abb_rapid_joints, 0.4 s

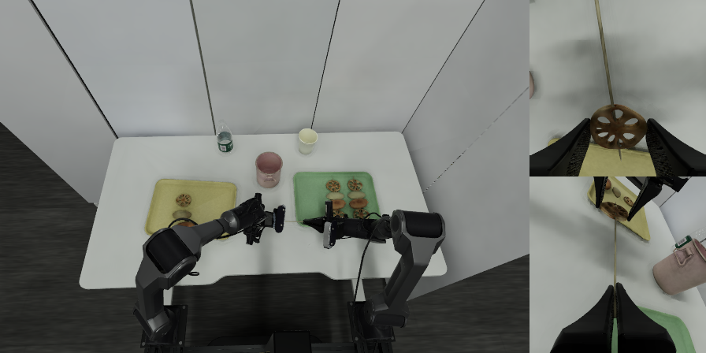R joints -6 114 -32 -81 -64 -28, 293 -135 67, 31 86 -39, 80 -2 60, 1. L joints -49 110 -70 18 45 41, 298 40 66, 28 -1 -96, -94 18 -28, 54. Camera -96 30 1034, 50 -2 -86, -2 -100 2
T_ROB_R: MoveAbsJ [-5.5,114.5,-31.8,-80.8,-64.1,-27.7], vmax, fine, tool0;
T_ROB_R: g_MoveTo 1.1;
T_ROB_L: MoveAbsJ [-48.6,110.1,-70.5,18.2,44.5,41.1], vmax, fine, tool0;
T_ROB_L: g_MoveTo 53.9;

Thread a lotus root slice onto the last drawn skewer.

T_ROB_R: MoveAbsJ [-5.6,114.4,-31.9,-80.6,-64.0,-27.6], vmax, fine, tool0;
T_ROB_R: g_MoveTo 0.0;
T_ROB_L: MoveAbsJ [-53.8,109.9,-69.3,28.4,42.6,27.8], vmax, fine, tool0;
T_ROB_L: g_MoveTo 51.9;
